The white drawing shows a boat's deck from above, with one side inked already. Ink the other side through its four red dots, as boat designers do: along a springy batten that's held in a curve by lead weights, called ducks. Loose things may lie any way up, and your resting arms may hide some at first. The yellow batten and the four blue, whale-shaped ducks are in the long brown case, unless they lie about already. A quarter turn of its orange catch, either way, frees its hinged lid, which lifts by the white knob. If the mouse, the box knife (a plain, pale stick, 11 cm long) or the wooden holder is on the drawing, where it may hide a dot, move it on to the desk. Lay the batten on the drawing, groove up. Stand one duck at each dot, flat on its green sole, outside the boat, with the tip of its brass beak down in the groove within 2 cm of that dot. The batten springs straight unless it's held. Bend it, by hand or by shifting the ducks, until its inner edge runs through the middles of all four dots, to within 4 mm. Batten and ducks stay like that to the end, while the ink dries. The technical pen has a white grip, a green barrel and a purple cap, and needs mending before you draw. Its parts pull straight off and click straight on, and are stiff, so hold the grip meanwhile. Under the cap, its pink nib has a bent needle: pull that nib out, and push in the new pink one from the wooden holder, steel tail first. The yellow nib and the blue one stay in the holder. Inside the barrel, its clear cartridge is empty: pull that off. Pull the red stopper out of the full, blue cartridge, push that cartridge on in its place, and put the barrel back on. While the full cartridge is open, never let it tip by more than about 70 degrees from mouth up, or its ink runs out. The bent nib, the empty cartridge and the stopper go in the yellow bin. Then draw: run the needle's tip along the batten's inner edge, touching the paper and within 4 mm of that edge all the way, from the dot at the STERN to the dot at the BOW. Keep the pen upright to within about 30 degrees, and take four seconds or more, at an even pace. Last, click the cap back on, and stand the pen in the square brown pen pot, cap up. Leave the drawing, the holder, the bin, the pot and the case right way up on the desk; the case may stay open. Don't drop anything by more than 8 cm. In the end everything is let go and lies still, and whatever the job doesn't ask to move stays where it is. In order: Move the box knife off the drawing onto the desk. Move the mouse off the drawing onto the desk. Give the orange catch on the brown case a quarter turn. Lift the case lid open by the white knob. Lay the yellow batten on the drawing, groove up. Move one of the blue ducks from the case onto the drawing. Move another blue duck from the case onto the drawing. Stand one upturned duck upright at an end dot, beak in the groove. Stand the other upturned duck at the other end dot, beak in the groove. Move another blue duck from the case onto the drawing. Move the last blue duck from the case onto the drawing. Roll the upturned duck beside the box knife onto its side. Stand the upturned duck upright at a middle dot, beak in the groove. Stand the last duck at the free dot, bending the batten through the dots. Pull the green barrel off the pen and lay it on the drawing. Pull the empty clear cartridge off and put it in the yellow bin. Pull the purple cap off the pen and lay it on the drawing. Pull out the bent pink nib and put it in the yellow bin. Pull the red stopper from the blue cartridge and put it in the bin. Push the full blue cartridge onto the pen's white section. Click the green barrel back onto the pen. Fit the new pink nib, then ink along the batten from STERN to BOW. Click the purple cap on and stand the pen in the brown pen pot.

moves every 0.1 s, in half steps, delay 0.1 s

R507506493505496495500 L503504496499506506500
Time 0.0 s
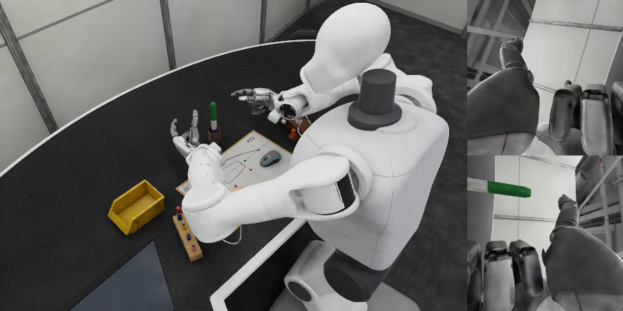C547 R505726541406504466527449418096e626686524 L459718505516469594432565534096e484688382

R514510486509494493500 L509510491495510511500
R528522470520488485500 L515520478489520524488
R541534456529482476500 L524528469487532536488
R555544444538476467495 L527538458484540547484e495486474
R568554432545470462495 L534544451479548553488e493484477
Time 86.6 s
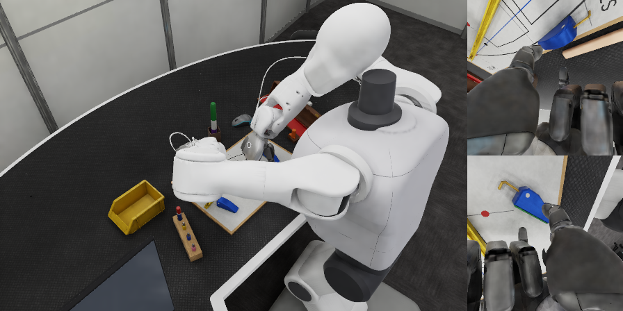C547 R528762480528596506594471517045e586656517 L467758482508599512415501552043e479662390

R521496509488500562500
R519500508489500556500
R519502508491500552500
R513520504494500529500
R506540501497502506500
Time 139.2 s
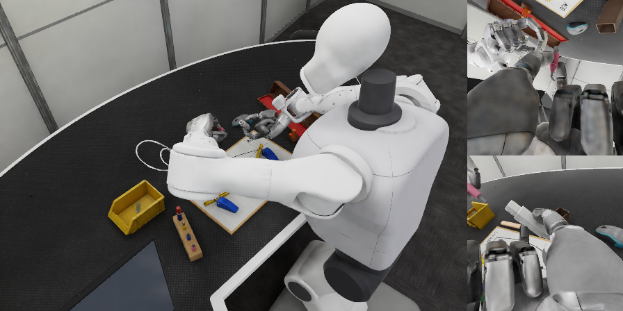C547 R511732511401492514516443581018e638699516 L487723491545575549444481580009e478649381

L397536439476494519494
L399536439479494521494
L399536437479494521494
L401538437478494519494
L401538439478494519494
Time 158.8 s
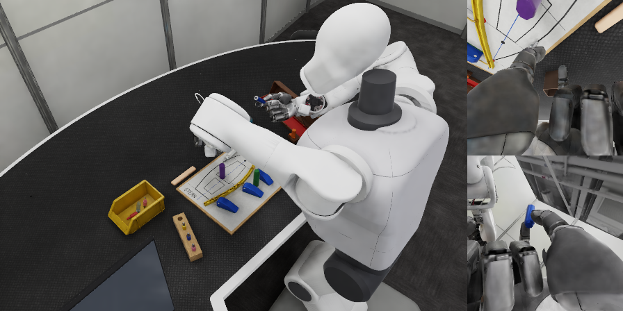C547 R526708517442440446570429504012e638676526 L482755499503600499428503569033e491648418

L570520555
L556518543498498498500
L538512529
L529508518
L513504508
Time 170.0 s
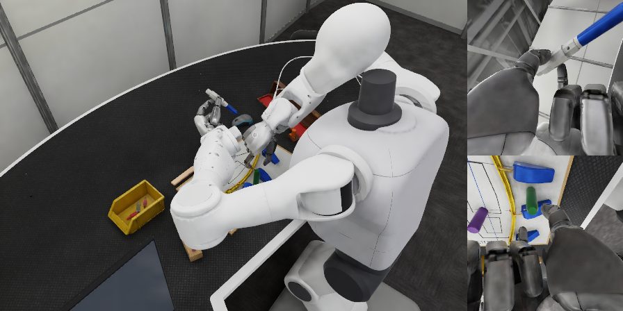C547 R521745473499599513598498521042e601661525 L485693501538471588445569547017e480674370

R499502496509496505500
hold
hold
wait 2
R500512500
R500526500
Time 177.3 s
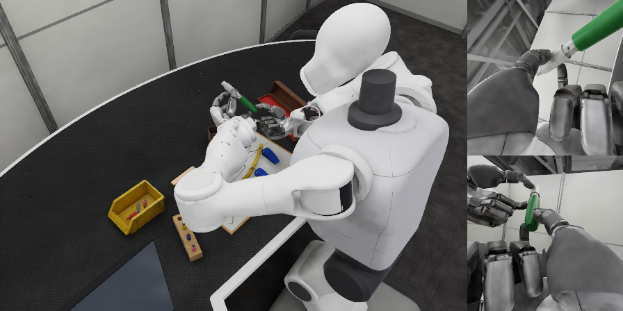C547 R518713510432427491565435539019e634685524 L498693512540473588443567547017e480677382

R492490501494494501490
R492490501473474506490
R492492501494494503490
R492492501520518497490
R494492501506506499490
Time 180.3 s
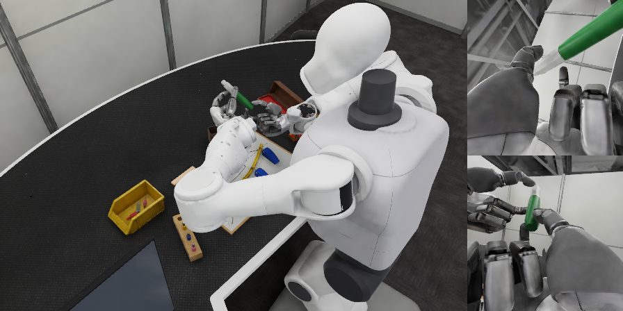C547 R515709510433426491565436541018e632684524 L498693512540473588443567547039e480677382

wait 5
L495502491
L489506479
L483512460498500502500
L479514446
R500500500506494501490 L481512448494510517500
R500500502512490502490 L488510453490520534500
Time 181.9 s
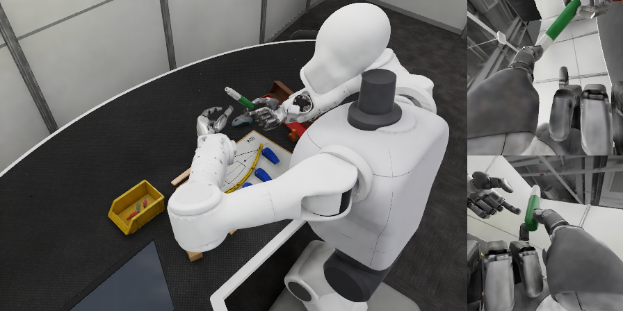C547 R515709511449432447563429531018e627682525 L493699492564504577431548554039e479665363

R504500499565456520490 L495526474489520538500
R502500498567456519490 L495530476489522536500
R502500498567458519490 L495532478487522536500
R497498494565458520490 L495534478489520538500
R495498493565458520490 L495534478489520538500
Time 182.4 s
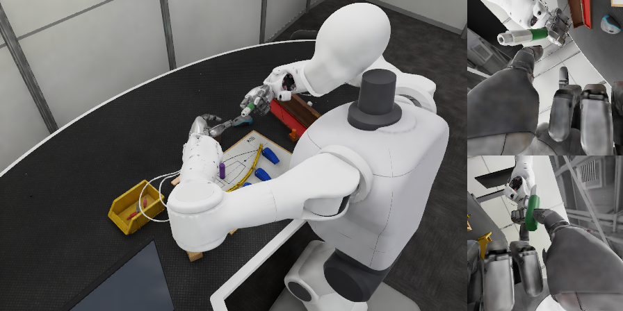C547 R515708510492478403569428511018e612677526 L492707485571537560429529565040e480661361

R492498487567462519490 L497532478487520536500
R492496487580462522490e463428495 L497532480487520536500
R485496482578470522490e483424496 L505534489490518532500
R483498476576474522490 L512532496493514525500
R480500474574474522490 L517532506496508513500
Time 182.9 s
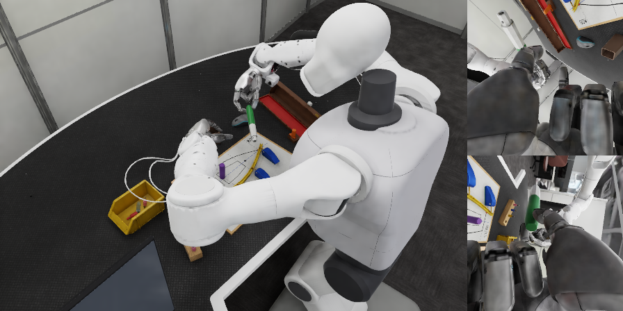C547 R513708505521546414581442489018e601659524 L492717481563565543435514575040e479658363

R480498472574474522490 L522530511
R478498471574476522490 L526534515
R478498469574476522490 L529534518
R478498471571476521490 L524528515
R478498473567478521490 L518520512
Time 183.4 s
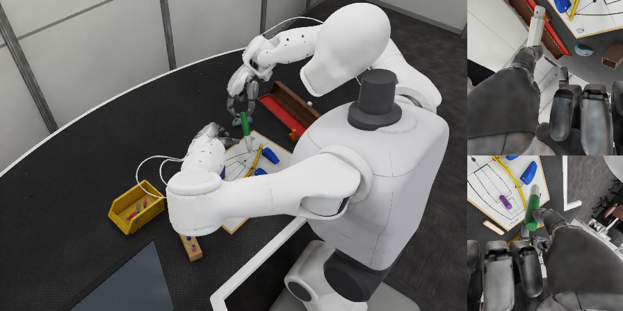C547 R507707496521594472594473480018e601643522 L499725484562567541437512576040e478659369

R483498476555482517490 L509510505
R487498482544484512490 L502504500
R490500487530488510490
R493500493519494508490
R496500499510498503490
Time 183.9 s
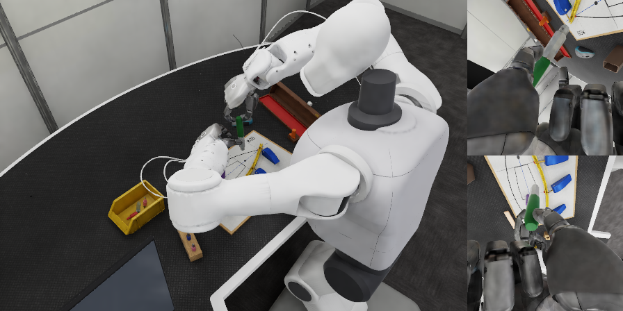C547 R504708490509598516599493487018e597634517 L500727485562567541437512576040e478660371

hold
hold
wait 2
L505508507504500499500
L512516513506498499500
L520524517508500499500
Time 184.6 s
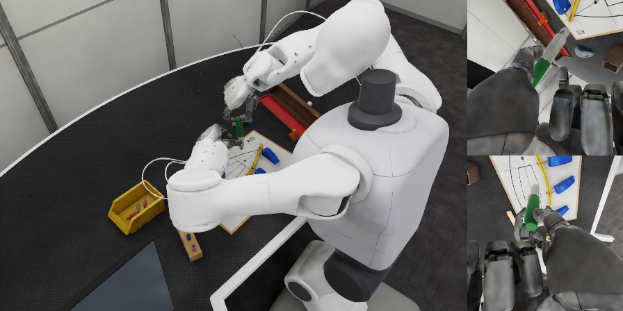C547 R504708490508598518599494488018e596634516 L501728486562567542436511576040e478661372

L523530523508500499500
L523524519
L518516512
L509508505500500500460
L502502502500500500460
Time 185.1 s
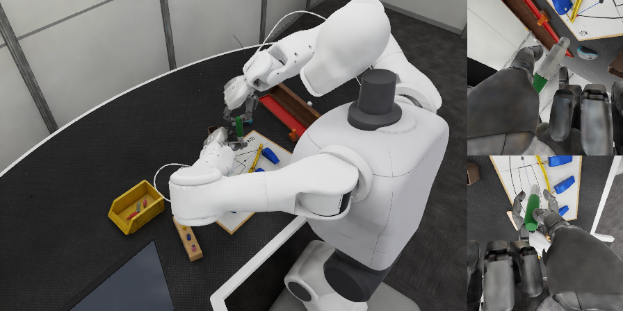C547 R504708490508598518599494488018e596634516 L506734490562564545436508576028e478665378

L500500500500500500486
L500500500500500500486
L500500500500500500486
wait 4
R500500500500500500527
R500500500500500500527
R500500500500500500520
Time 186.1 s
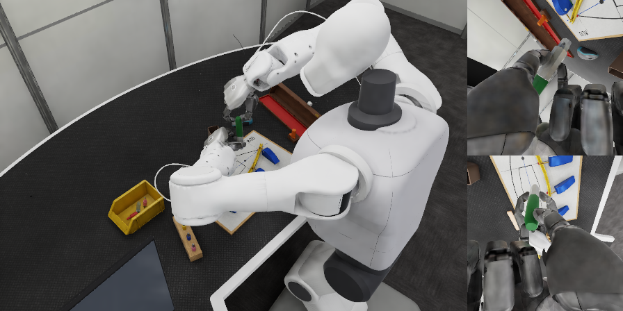C547 R503708490508598518599494488028e596634516 L506734491562564545436508576017e478666378

hold
hold
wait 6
R500488500
R498476500
R494478499498502502500 L494502487500498502490
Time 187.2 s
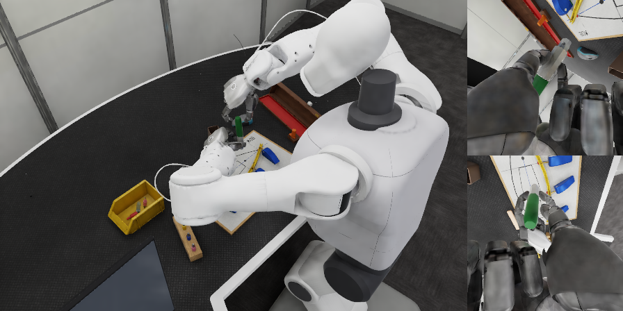C547 R503706490508598519599494488040e596634516 L506734491562564545436508576017e478665377

R490482497496504503500 L488504473500494502490
R479538491493512505500 L477506447500488500490
R470594484489518506500 L466510424500484502490
R469616480487520506500 L453514401501478504490
R467618478487520508500 L448516384500476502490
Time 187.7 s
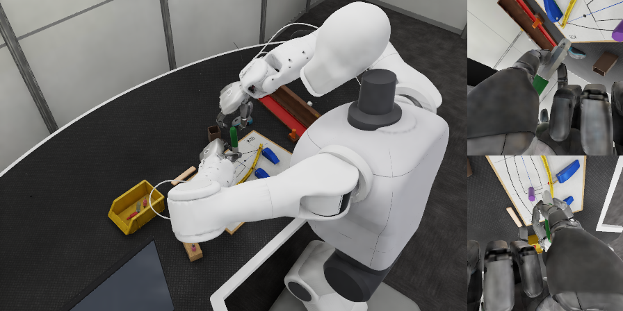C547 R498716488505599511597497478040e591640516 L500737476556565551428507569017e480665364

R469610480489518506500 L443518378498474502490
R473602481489516506500 L445518378498474502490
R478582485491514505500 L445518378500472502490
R482566488492512503500e471534482 L445516376501472504490
R487544492494508503500e478518485 L447518376501474504490
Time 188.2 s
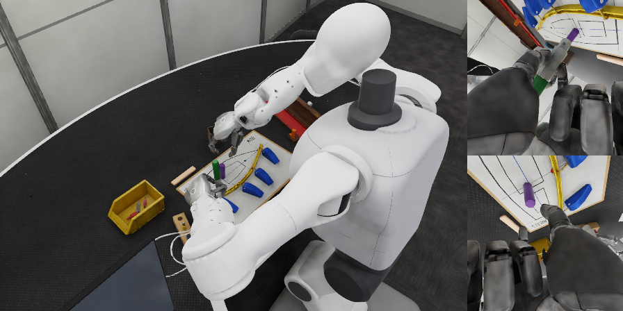C547 R490743483501600500593500463040e582658515 L485742443540567563413505550017e492663335

R491528493 L447518376500474502490
R496514499 L448518382498474502490
R500504498 L453518387498476502490
L461514406500482502490
L468510426500484502490
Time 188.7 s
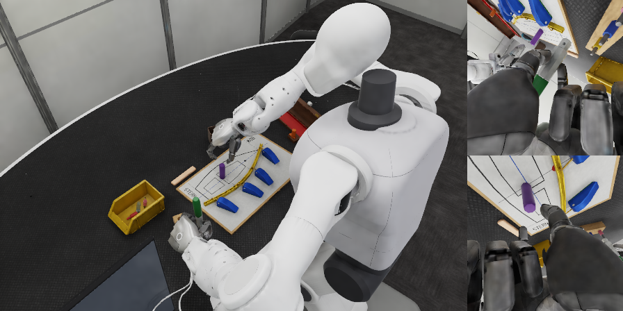C547 R488748482500600498592500460040e578661512 L471746412523568569404503528017e510662318

L479506448500488502490e511488492
L487506463500494500490e502486498
L496504484
hold
hold
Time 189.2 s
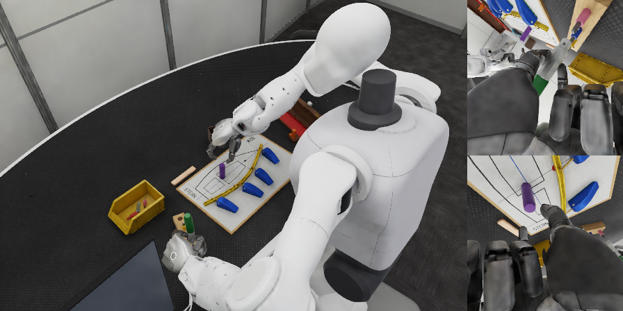C547 R488748482500600498592500461040e578661512 L466748401517568571402502521017e514660316

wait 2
R500512500500502500500 L500506500498500500490
R500526500 L500512500
R500536498498502500500 L500512500498500502490
R499542496 L500512502496500503490
R500536498 L500514500
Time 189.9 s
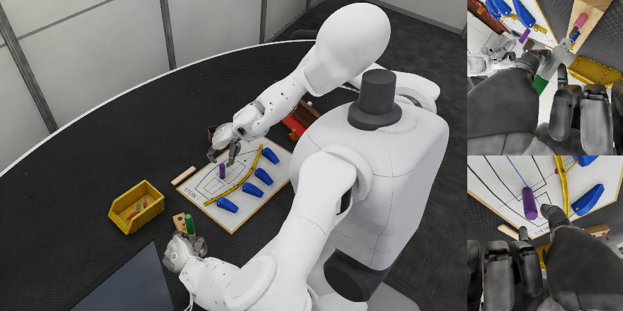C547 R488754482499600498591500459040e577664511 L467750401516570570402502521017e512660317

R500526500 L500514500
R500512500500500500460 L500512502502490500490
R500502498500500500460 L500510502502480500490
R500500500500500500484 L500510500500508500490
R500500500500500500484 L498510500500538500490
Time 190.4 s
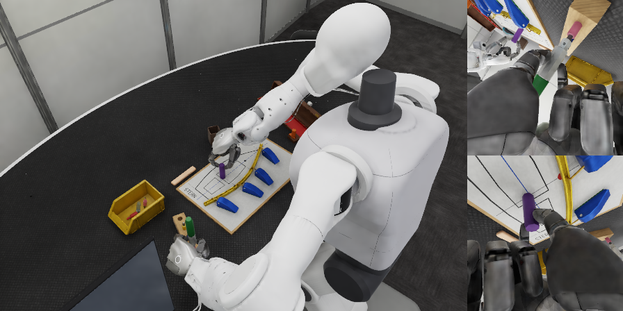C547 R488759482499600498591500459019e576668510 L467753401513570570401502516017e510661318

R500500500500500500484 L498510502500510500490
L500510502500474500490
L502508498500490500490
L500504500500516500490
L500504500498508500490
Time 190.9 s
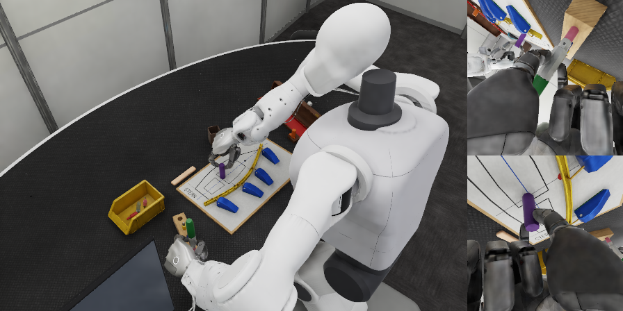C547 R488759482499600498591500459019e576668510 L467755401517570570402501522017e507662320

L500504498498492498490
L499504496500492498490
L500504498
hold
L500502498
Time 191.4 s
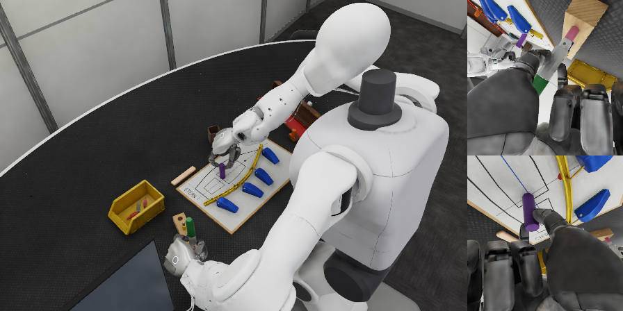C547 R488759482499600498591500459019e576668510 L467755402516569570402501521017e507662320

L499502496
L499504496
L500504498
hold
L500504498
L500504498
R500486500 L500490498
R502474500 L499478496
R514458516497504504490 L500460498
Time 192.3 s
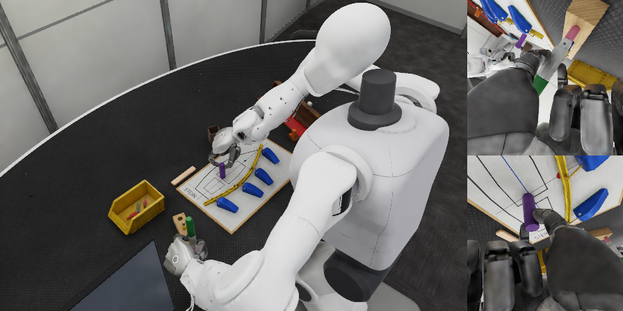C547 R488757482499600498591500459019e579666512 L467754402516570570402502521017e509661319

R526446531491506509490 L500446498
R552446560482510517490 L497458496
R575448581475514524490 L499472496
R583450592473518524490e636478554 L503478510498504500490
R585450590473516524490e638484538 L502480518496508501490e496488503
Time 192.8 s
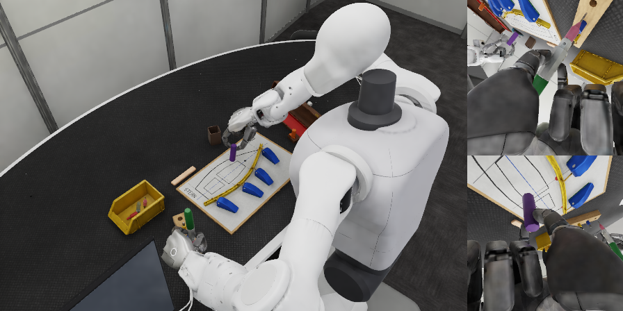C547 R502743496484597483587506451019e600660523 L467744402517570569402502521017e517659314

R585450590473516526490 L508468543494518501490e485488508
R585450592473516526490 L513462565490524501490
R585450590473516524490 L517470595488532504490
R585450590473518524490 L522482616486538502490
R585450590473518526490 L525490628486540502490
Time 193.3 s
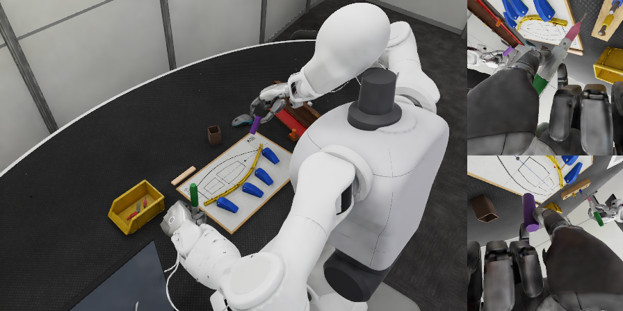C547 R525729520458583463577510437019e636660527 L470736419530576558409504542017e509659319

R583450590473516526490 L526498632486540504490
R580454582475514524490 L525510628486538504490
R577456577477514523490 L524518622486538502490
R563464564480512519490 L520540592488534502490
R549470552484510514490 L517558566490530501490
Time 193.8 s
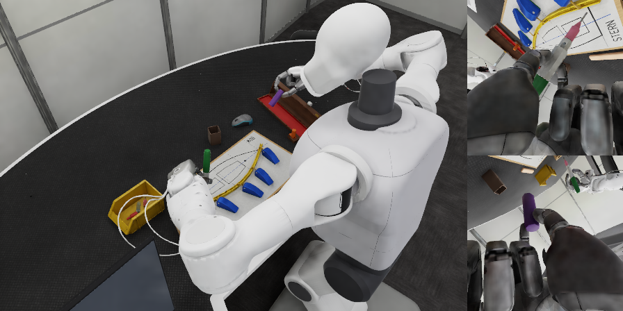C547 R547716543436561453565510424019e657663520 L476739452544583533430509571017e488665342

R535478536487506510490 L511558539494520501490
R524486525491504507490 L509548521498512500490
R512492513 L505536507
L504526501
L502514500
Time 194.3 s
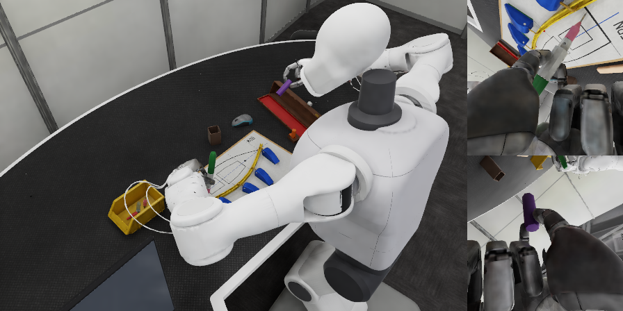C547 R554712550429552452560508421019e661663518 L478752459548585523440512579017e481669357

hold
hold
hold
L502504498504500499490
L505510493506500497490
L507510495
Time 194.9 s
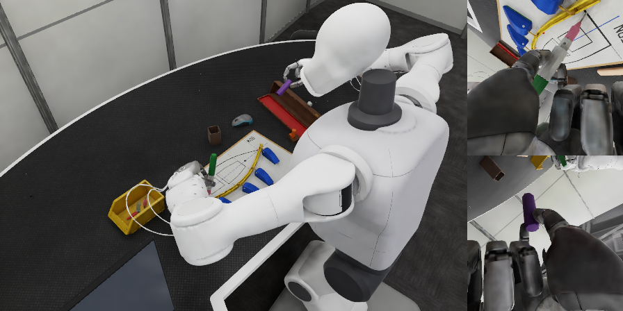C547 R554712550429552451560508421019e661663518 L479754459548584525440511579017e481670358

L506506499
L504506501
L504506503
L502502502
hold
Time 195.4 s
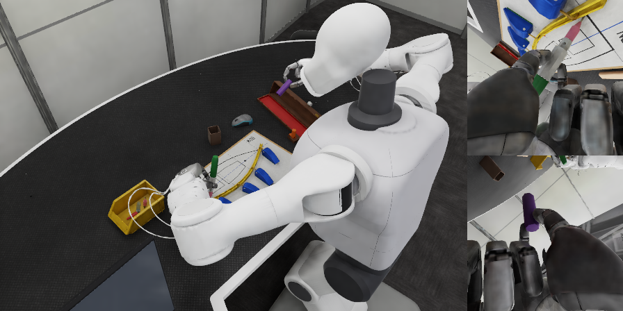C547 R554712550429552451560508421019e661663518 L480755459549583525440511579017e481671358

hold
hold
L500502500
L502504500
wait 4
L513502506502502498490
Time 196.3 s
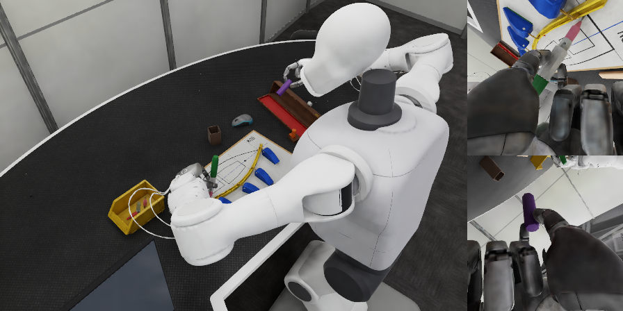C547 R554712550429551451560508421019e661663518 L480755459549583526440511579017e481671358

L524502515
L528500516499502496490
L529498518
L529500520502504498490
L529500520
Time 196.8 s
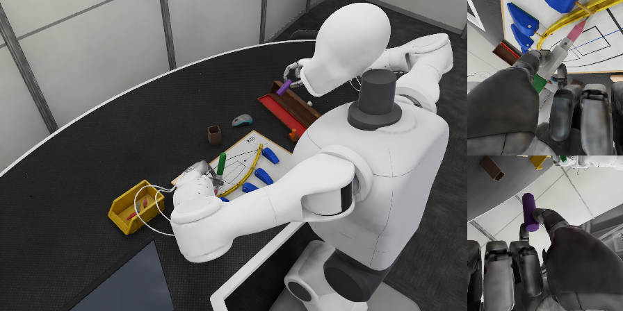C547 R554712550429551451560508421019e661663518 L487756463551582525441512580017e481672361

L529498518501500496490
L527498521
L525500521502498498490
L527498521502496498490
L527498521499496496490
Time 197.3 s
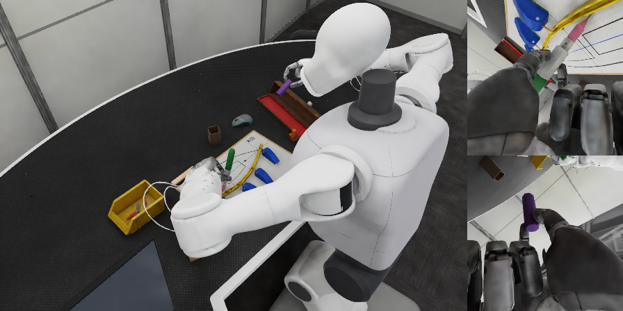C547 R554712550429551451560508421019e661663518 L494756468553581526441513580017e480674364

L525498523
L525498523502496498490
L525500523502492498490
L523500523502492498490
L523498523501492496490
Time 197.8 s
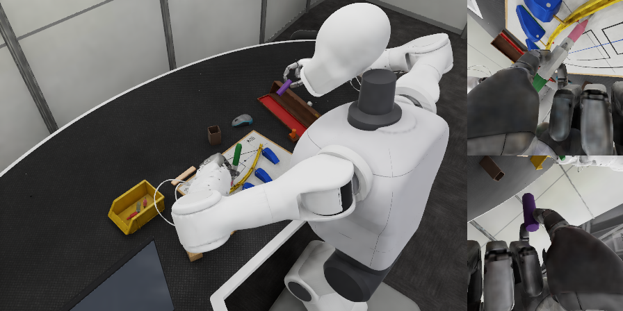C547 R554712550429551451560508421019e661663518 L500756474553579529437514577017e480675368

L522498525501492496490
L522498525502492498490
L524498525502494498490
L522500525501494496490
L520500528501492496490
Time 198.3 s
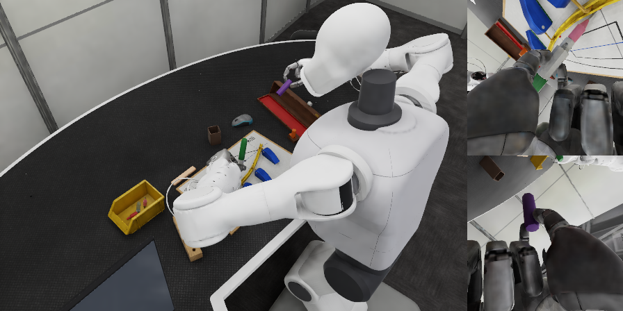C547 R554712550429551451560508421019e661663518 L506756481553577534432515572017e480678373

L520498528500490498490
L520498528500490498490
L518498528502492498490
L518498528502494498490
L518500528502494498490
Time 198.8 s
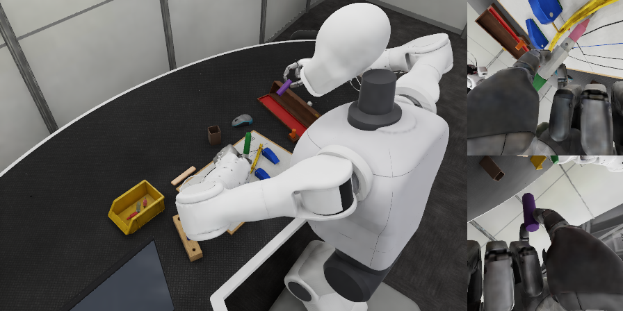C547 R554712550429551451560508421019e661663518 L511756488552576539427517566017e481681379

L516500530502492498490
L516498530501490496490
L516498528504488497490
L514498528504488497490
L514498530502492498490e505498536
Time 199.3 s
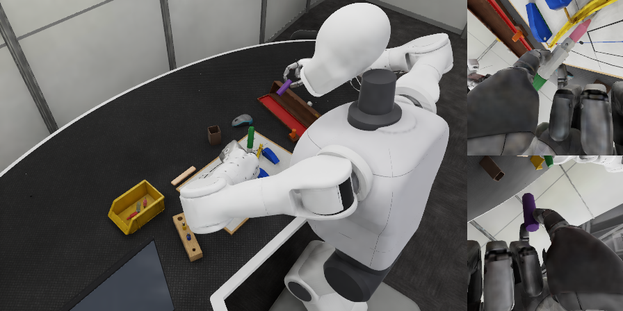C547 R554712550429551451560508421019e661663518 L515756495550574545421517559017e483684385

L514500530502494498490e503494540
L514498532502494498490
L512498531502492498490
L512498531502490498490
L510498533502490498490
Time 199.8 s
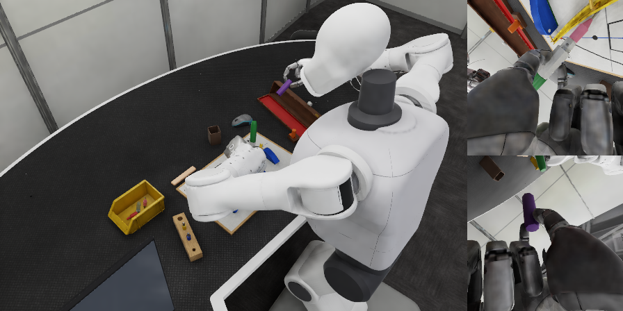C547 R554712550429551451560508421018e661663518 L518756503548573549417519553017e484685394

L510498533504494497490e509492539
L512498531504496497490e508488541
L512496533502496500490
L510498533502496498490
L510496533502496498490
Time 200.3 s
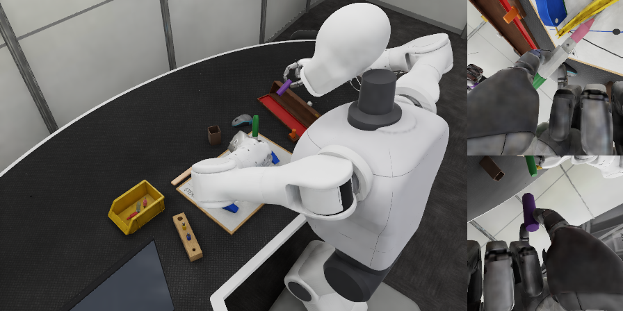C547 R554712550429551451560508421018e661663518 L521756512546571553414519548017e487685403

L510498533502496498490e513492537
L510498533504496497490e515490538
L511496535
L511496535502500498490
L512498533
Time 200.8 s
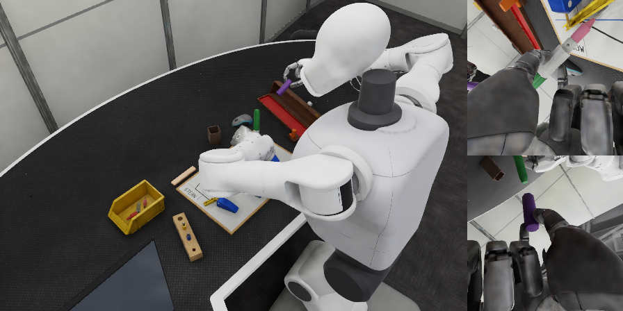C547 R554712550429551451560508421018e661663518 L523756521545570556413520545017e491685412

L510498533504500497490
L510498533e518494532
L512498533e519490534
L513496535504502497490
L507490521
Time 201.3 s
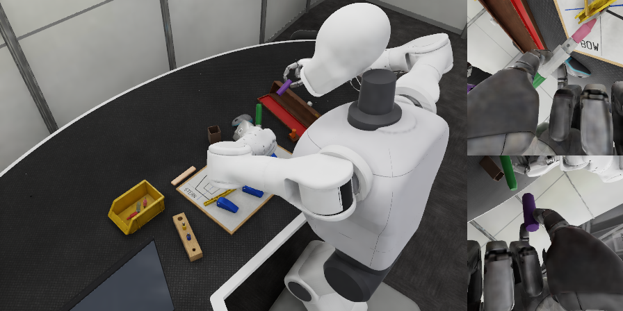C547 R554712550429551451560508421018e661663518 L525756529546568557413521545017e496685418

L501482508
L499472504e493470509
L496466503e489462510
L499476504
L498494502
